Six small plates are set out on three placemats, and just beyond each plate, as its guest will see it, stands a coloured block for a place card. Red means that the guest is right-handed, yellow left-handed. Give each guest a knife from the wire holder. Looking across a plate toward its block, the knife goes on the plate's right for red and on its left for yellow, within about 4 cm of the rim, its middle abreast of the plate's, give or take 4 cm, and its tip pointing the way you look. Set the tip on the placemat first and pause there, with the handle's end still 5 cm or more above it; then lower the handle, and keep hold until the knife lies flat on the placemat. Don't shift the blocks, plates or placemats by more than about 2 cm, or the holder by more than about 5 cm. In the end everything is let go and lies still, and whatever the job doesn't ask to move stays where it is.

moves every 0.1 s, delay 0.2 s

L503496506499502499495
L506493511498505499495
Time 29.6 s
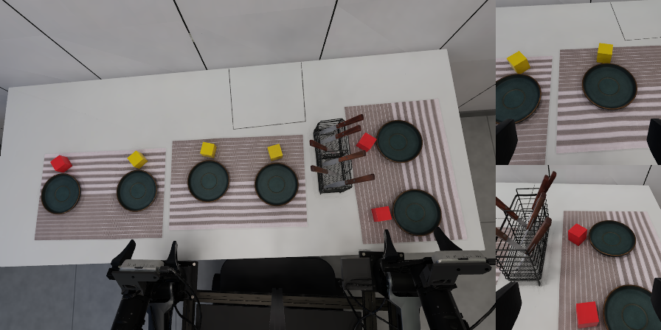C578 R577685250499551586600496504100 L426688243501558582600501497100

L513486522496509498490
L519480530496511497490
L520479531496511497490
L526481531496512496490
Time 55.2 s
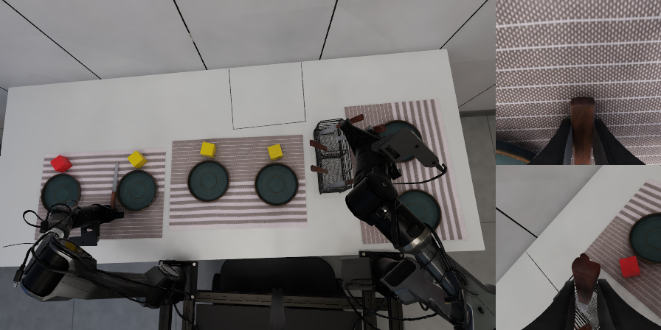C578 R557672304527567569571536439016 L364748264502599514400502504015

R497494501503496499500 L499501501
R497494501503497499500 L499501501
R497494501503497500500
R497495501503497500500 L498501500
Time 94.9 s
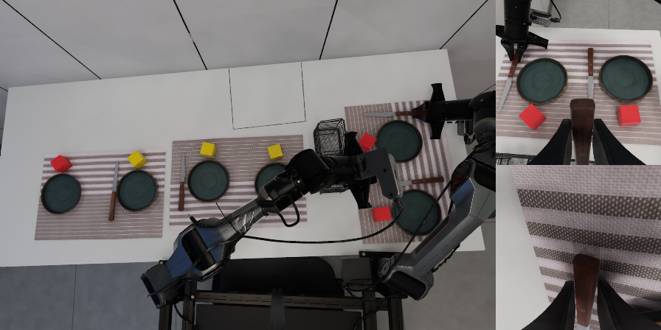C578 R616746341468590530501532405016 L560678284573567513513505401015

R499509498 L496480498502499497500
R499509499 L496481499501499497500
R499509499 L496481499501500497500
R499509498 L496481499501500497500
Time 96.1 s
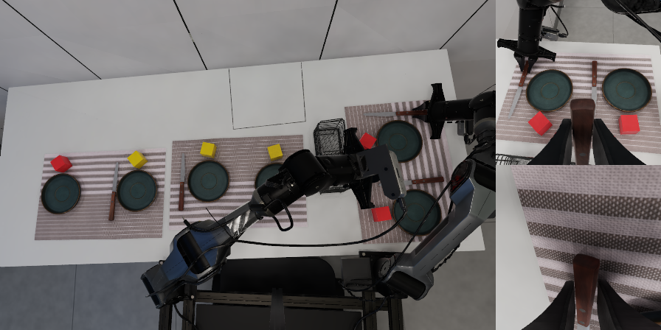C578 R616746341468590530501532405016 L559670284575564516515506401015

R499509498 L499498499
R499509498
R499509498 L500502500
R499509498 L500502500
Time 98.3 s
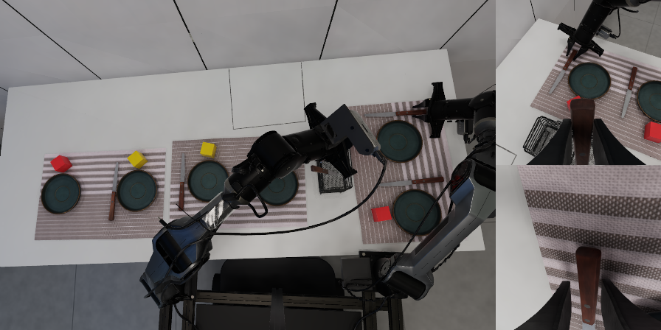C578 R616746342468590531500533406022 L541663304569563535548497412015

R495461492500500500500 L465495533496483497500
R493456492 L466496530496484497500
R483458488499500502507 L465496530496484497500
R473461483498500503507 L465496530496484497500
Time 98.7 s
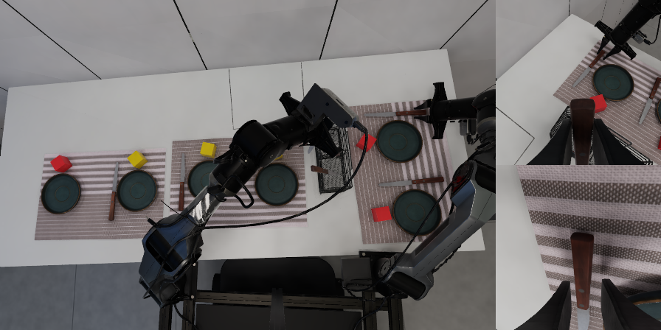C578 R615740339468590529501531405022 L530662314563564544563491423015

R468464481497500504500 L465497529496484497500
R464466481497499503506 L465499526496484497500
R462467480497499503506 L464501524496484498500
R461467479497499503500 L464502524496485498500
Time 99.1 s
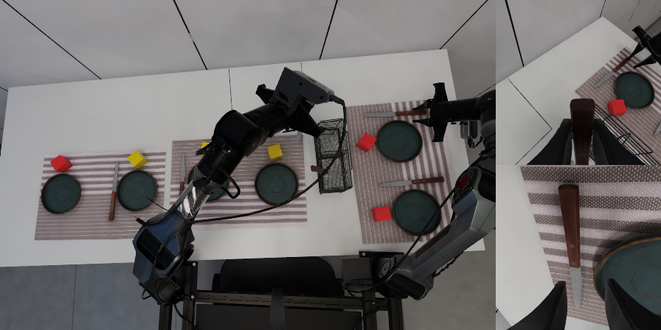C578 R608732333465590525499527404031 L518661322556565551576485436015

R471472485 L474500518497489498500
R472473484498500502500 L473501517497489498500
R469472481498501502500 L469502518496487498500
R464470477497501502500 L465503519496486498500
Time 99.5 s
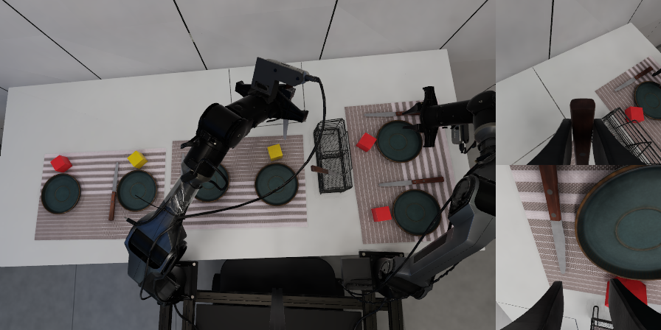C578 R598727328462590522500523403034 L508662328550566556584480449015

R472473483 L473502515497489499500
R472473483499501502500 L471503515497489499500
R470473479499501502500 L467504515496487499500
R465471475498501503500 L464505516496486498500
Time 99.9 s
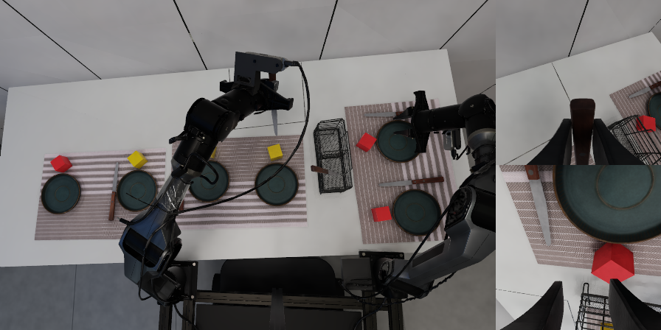C578 R589721322461590519498520402034 L499663333543568559589477462015

R472475482 L471504513497489499500
R471475482500501503500 L470504513497489499500
R467474480500502504500 L467505513496488499500
R462472477500503505500 L463507513496486498500
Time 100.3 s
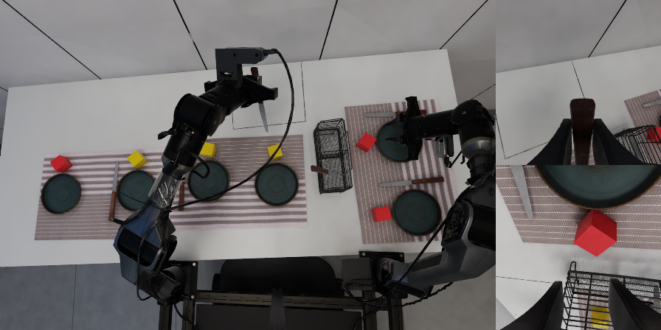C578 R581716316459590517498517402034 L489665337536570562593473475015

R471476483501502504500 L471505510497489499500
R470477483501502505500 L470505510497488499500
R466476481500502506500 L467505511497487498500
R461475478500502507500 L462507511496486498500
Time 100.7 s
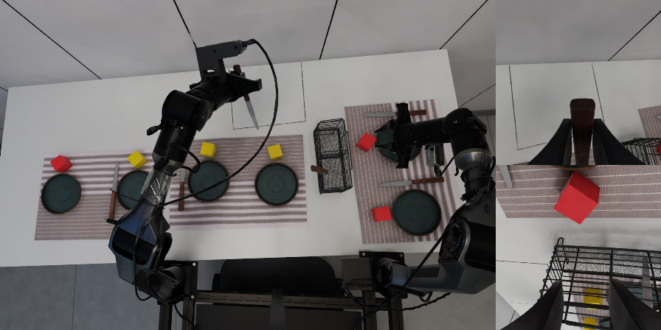C578 R572712310456588516495516401034 L480667340529572563595471489015

R469478484500502506500 L470505509497489499500
R468480482500501506500 L468505508497489499500
R464482480499500507500 L466507507497487499500
R459481476499499508500 L462508508496486498500
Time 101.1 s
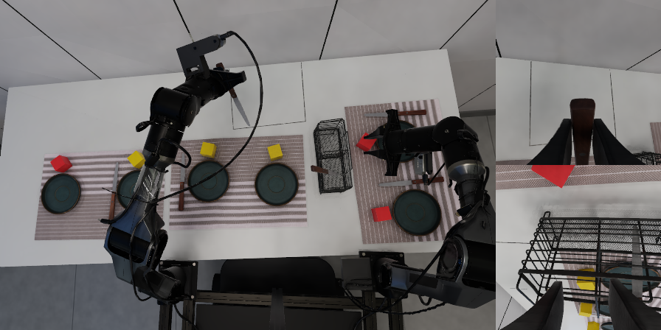C578 R563708304452586516493514401034 L470669342522574563595468504015

R468483482500500506500 L470506506497489499500
R468486481499499506500 L467507506497488499500
R465489478497498507500 L462509506496486498500
R464490477497498507500 L461510505496485498500
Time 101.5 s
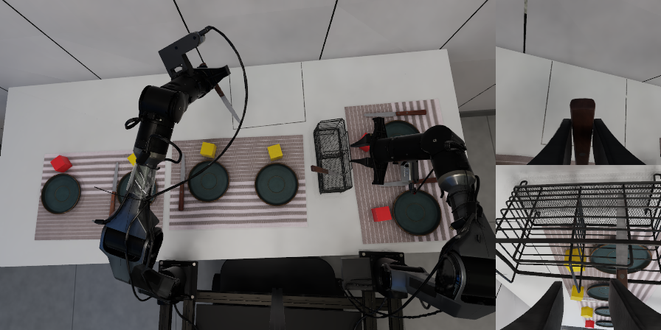C578 R552705298446584513494511401034 L460671344515576563593467518015

R470490480498499506500 L456510504496484498500
R477491484498499505500 L454511503496483498500
R482491488499500504500 L457509502496484498500
R488491492 L457510501496484498500
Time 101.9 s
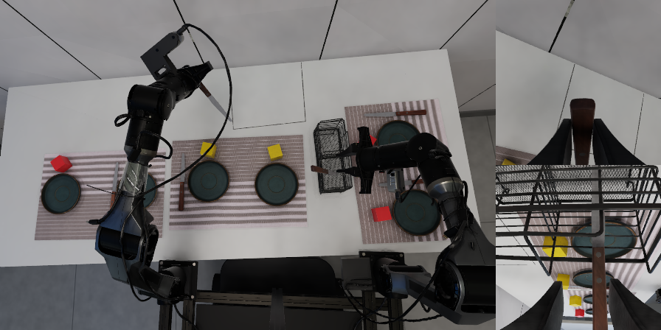C578 R543705292442581506497505400034 L448675345507579561587465535015

R493491495 L456511500496483498500
R496490498 L458511499496484498500
R497490498 L457511498496484498500
R497490498 L456512497496483498500
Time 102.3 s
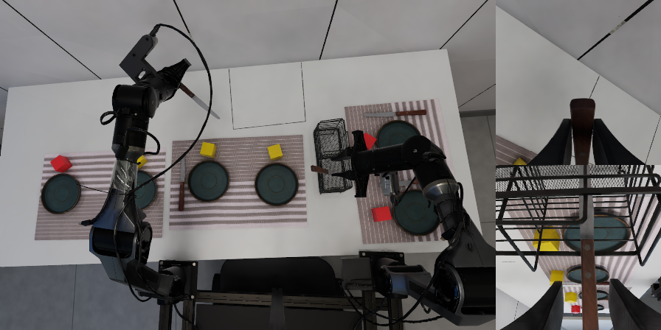C578 R541706290440580505497504400034 L435678345499581558578464552015

R497490498 L459512496496484498500
R497492498 L458512495496484498500
R498496499 L456514493496483498500
R499498499 L459514493496484498500
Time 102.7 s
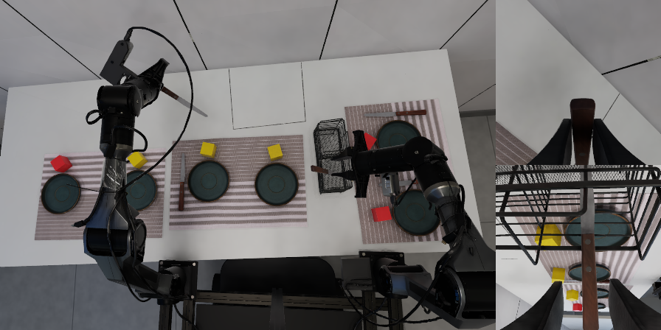C578 R540703290440580507496505400034 L422681343491584554566464566015

L458514492496484498500
L457514490496483498500
L460515490496484498500
L459516488496484498500
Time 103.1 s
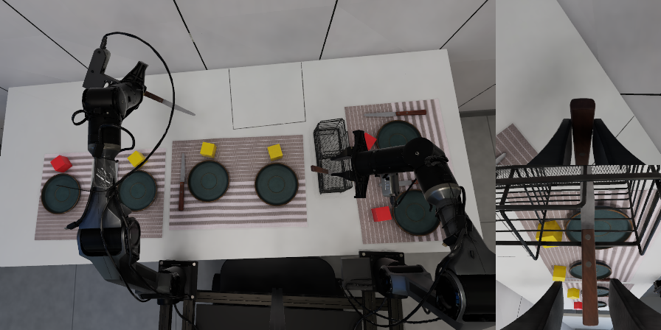C578 R540703290440580507496506400034 L409684341484586549551464578015

L458517487496483498500
L461516487496484498500
L460516486496483498500
L459517484496483498500
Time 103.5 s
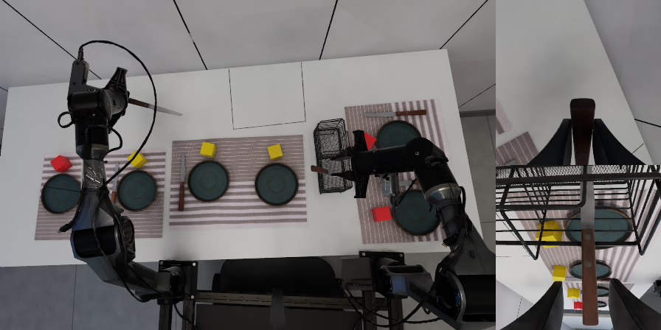C578 R540703290440580507496506400034 L397688336478587544534465587015

L462518485496484498500
L461519483495484498500
L461520481495483498500
L464519481496484498500
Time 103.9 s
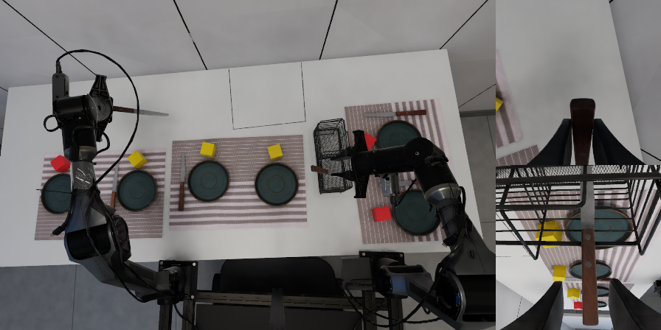C578 R540703290440580507496506400034 L385691332473589537516466593015

L463519479496483498500
L462519478496483498500
L464518479496484498500
L464519476496484498500
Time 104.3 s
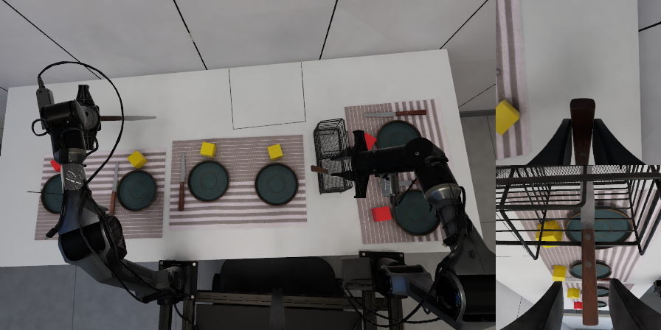C578 R540703290440580507496506400034 L374695325470590530497468595015

L464520474496483498500
L467519475496484498500
L467519474496483498500
L466519472496483498500
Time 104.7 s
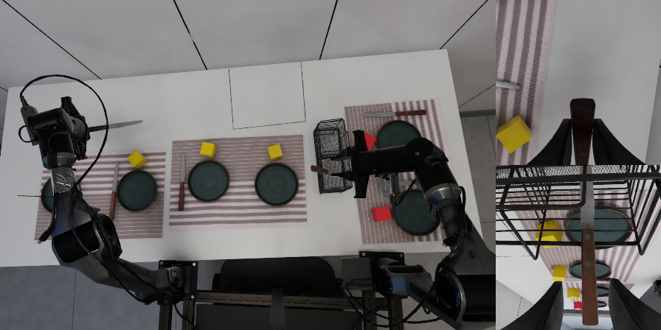C578 R540703290440579507496505400034 L363699318467592522479470593015

L468519472496484498500
L468520470496483498500
L469520469496483498500
L471519469496484498500
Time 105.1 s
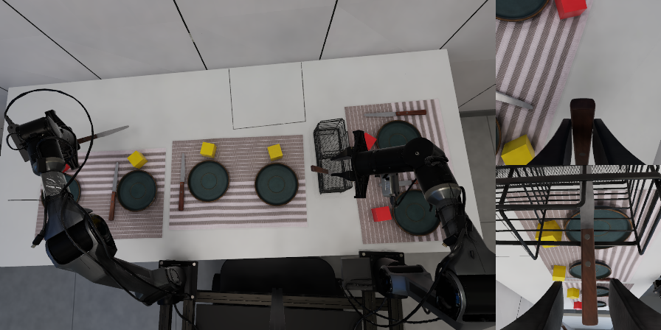C578 R540703290440579507496505400034 L354703309465593514461472588015

L471520468497484498500
L471520466497483498500
L472520467497483498500
L472520466497483498500
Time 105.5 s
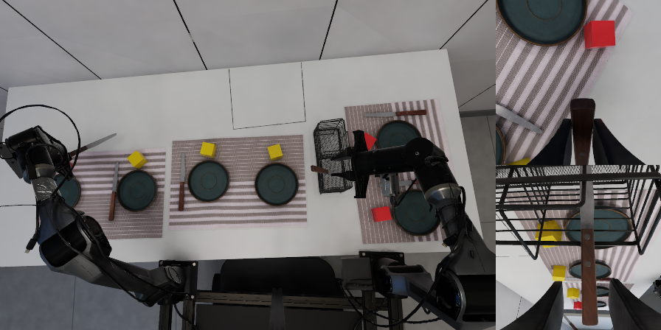C578 R540703290440579507496505400034 L345707299466594506444475579015

L473520465497484498500
L474520465497484498500
L475521464497484499500
L476521463497484499500
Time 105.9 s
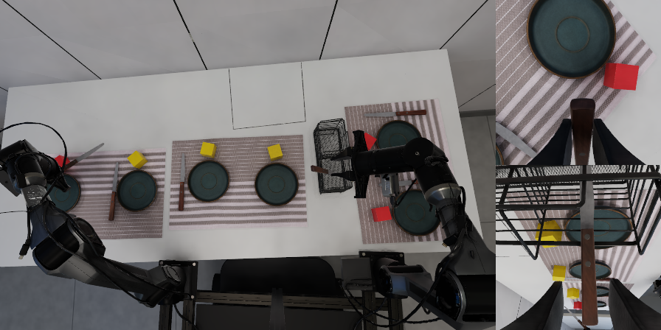C578 R540703290440579507496505400034 L337712288467595498430477567015

L477521463498484498500
L480523465498486498500
L484524470498488498500
L488523476498491499500
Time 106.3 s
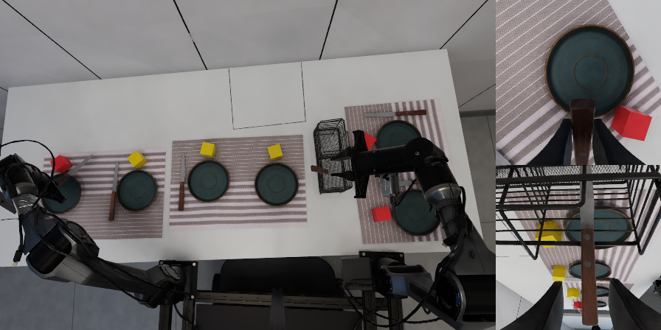C578 R540703290440579507496505400034 L330717277470595491418479554015

L492523484498494499500
L494522490498497499500
L496521493
L497516495
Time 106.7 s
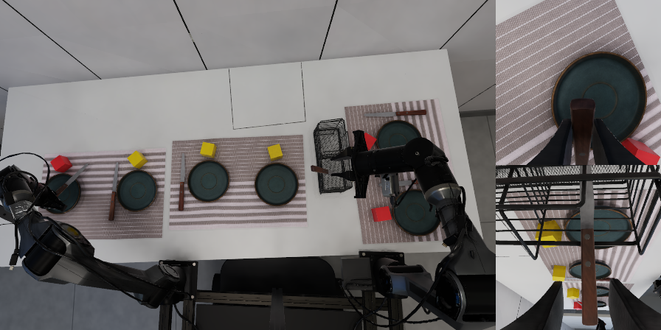C578 R540703290440579507496505400034 L328723272472595488414480547015

L498514495
L498513495
L498514495
L498515495
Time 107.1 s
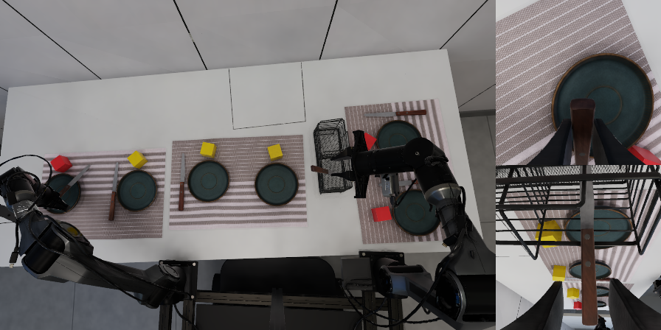C578 R540703290440579507496505400034 L328726272471595488414480546015

L499516495
L500517494
L500515494
L501513494
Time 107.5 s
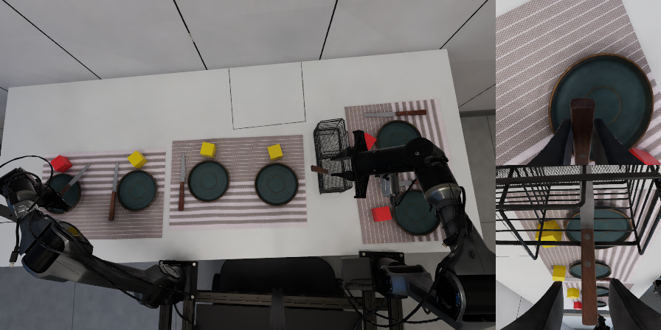C578 R540703290440579507496505400034 L327728272471595489414479546015

L501511494497500499500
L501510494497500499500
L501510494497501499500
L501509495497501498500
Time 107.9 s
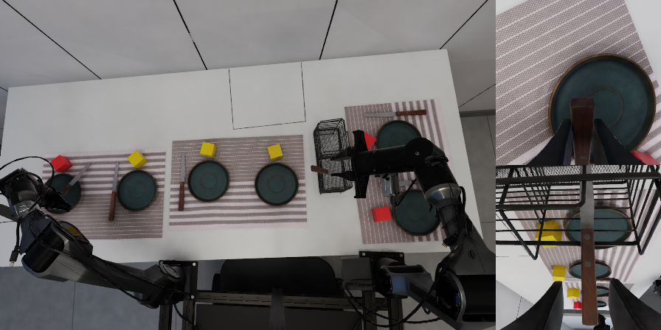C578 R540703290440579507496505400034 L327729272471595489413479545015

L501508496498501498500
L501506496
L500503498
L501502498
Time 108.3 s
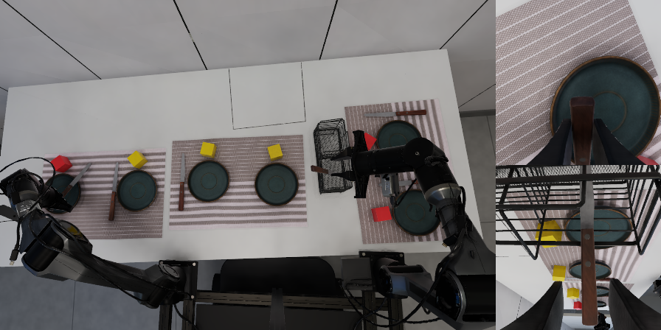C578 R540703290440579507496505400034 L327730271471595488413479546015

hold
hold
hold
hold
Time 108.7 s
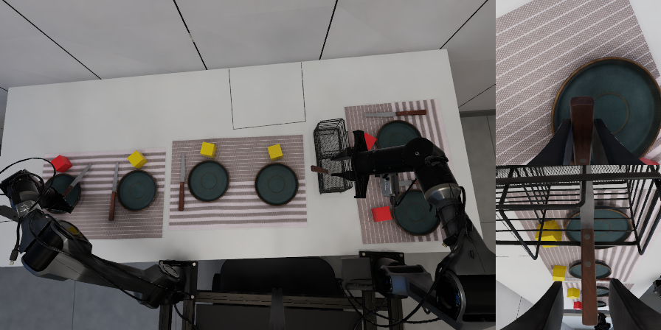C578 R540703290440579507496505400034 L327731271471595487414480547015

hold
R496502500 L501500499500498499500
R492503501 L502501499500496497500
R484505501501500500500 L506504496500491493500
R478508503 L509505494500487490500
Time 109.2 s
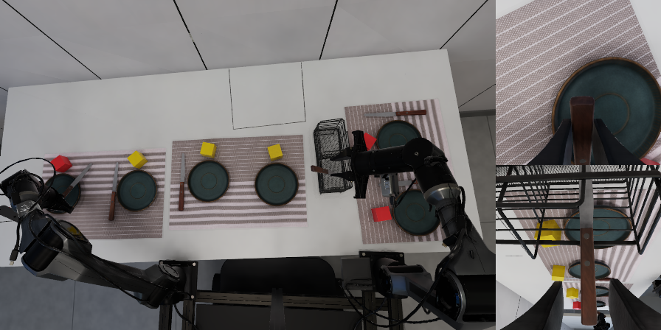C578 R539703289440579506497505400034 L327731270473595487413481546015

R478509503501501500500 L512507493501484488500
R480509504 L514508493502482488500
R487509504 L515509494504482488500
R491509504 L515510495505482488500
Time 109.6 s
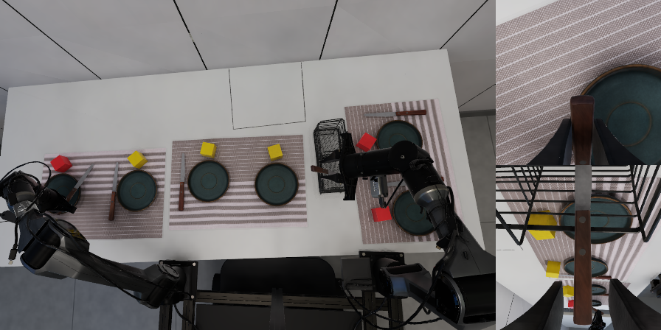C578 R532704289439579507499508400034 L331735267487598484406493533015

R496507504 L516512495507482489500
R499506504 L517514496509482490500
R501506503499502500495 L517519496512484494500
R501506503499502500495 L515522497515486498500
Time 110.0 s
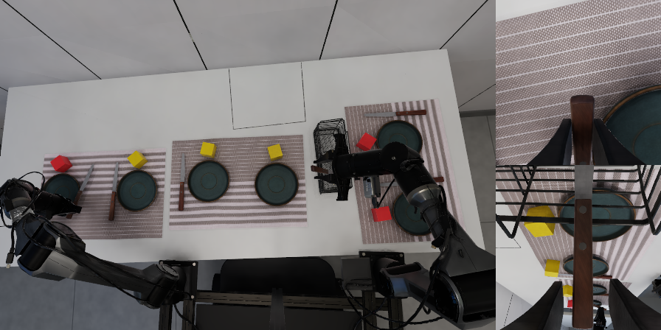C578 R529705289439579507499507400034 L337739265504599489401506515015

R501506504499502500490 L510520500515490504500
R501506504499501499490 L504516502513493508500
R501505503499501499490 L498511504509497508500
R501502502500501500490 L495507504506498506500
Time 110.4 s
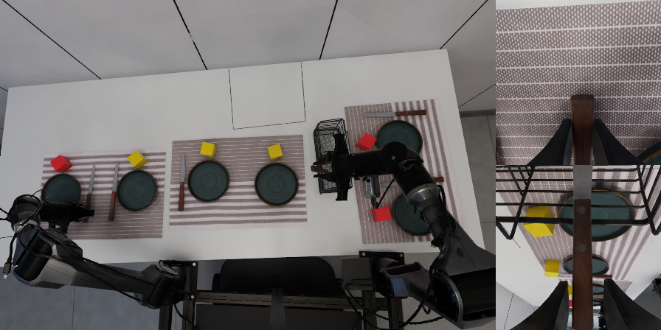C578 R529705289439579506499506400021 L344748263506600503400506502015

R501500502500501500491 L495507503503499504500
R501500501500500500493 L496507503502499503500
R499497500501500500495 L496507503502499502500
R498493499501500500495 L496507503502499502500
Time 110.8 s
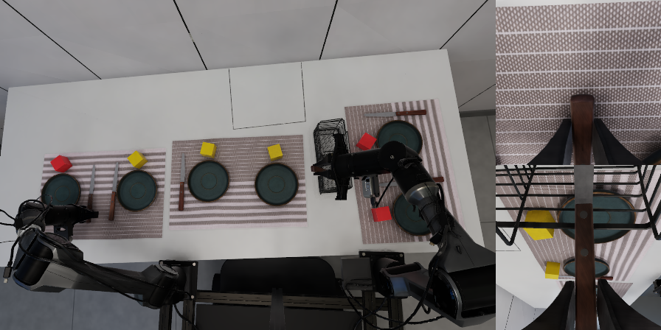C578 R529706289439579506498506400015 L344748263503600506400503502015

R495483497502501501505 L496507503
R492473496504502501500 L496507503
R490461494506502502500 L496507503
R489454493507501502500 L496507503
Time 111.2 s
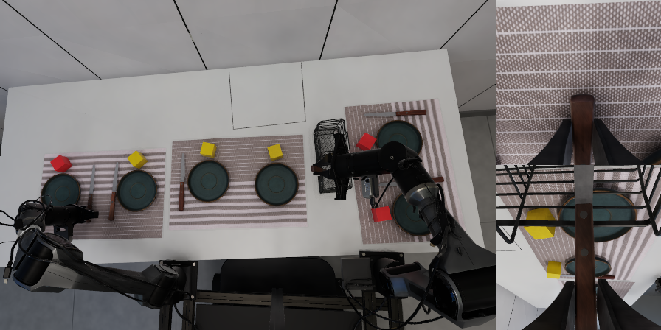C578 R528704289439579507496506400015 L344748263503600507400503502015

R492463494506500502500 L496507503
R492463491505500502500 L496507503
R492461490505499502500 L496507503
R492460490505500502500 L496507503
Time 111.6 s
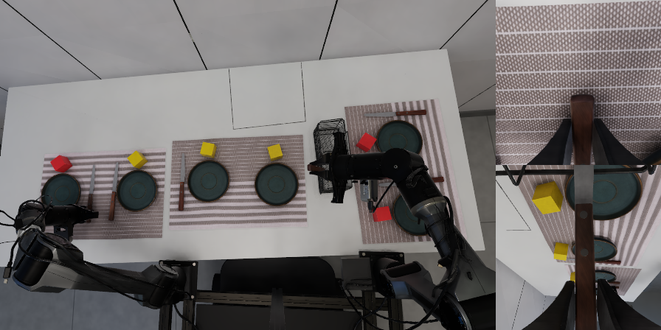C578 R525693287437577514493512401015 L344748263503600507400503502015

R493463490505500501500 L496507503
R495468491505500501500 L496507503
R496473491504499501500 L496507503
R497476492504499500500 L496507503
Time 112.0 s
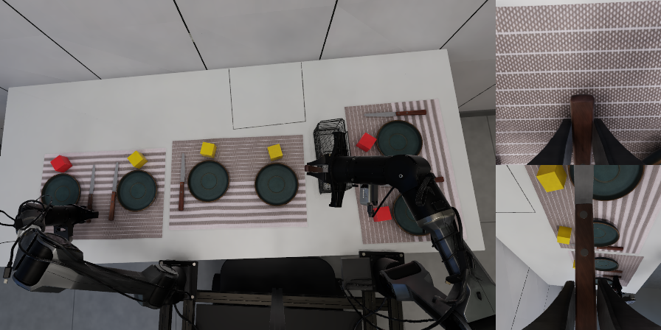C578 R522683285436575518491516402015 L344748263503600507400503502015

R498479493504499500500 L496507503
R499482494503499500500 L496507503
R499483495503499500500 L496507503
R499484495503499500500 L496507503
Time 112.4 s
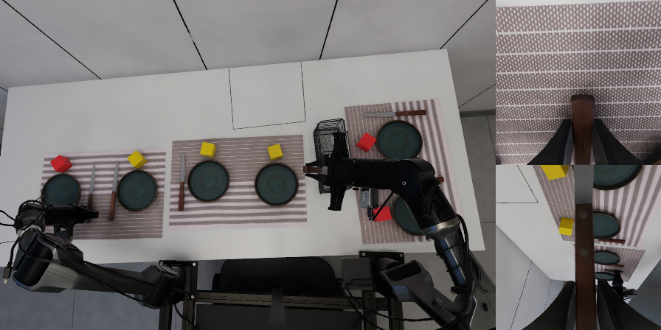C578 R521678284435574520491518402015 L344748263503600507400503502015

R499484494503499500500 L496507503
R500483494503499500500 L496507503
R500486494503499500500 L496507503
R501488495503499500500 L496507503
